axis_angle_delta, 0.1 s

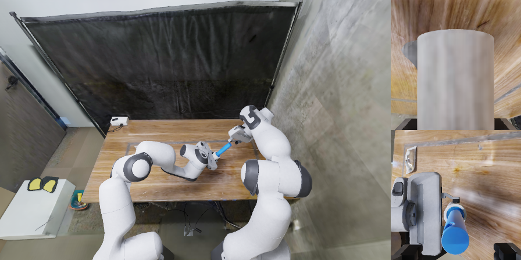R 570 -276 285, -17 62 -77, 20 -74 -64, 60. L 541 -163 146, 19 -74 -64, 97 26 -1, 50. Camera -52 6 1165, 64 -3 -77, -4 -100 2

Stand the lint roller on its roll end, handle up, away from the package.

right position: -0.1 0.5 -0.4; rotation: -0.55 -0.29 0.78 0.5; gripper: 6.0
left position: -0.1 0.0 0.1; rotation: 0.50 -0.69 -0.52 0.1; gripper: 3.9
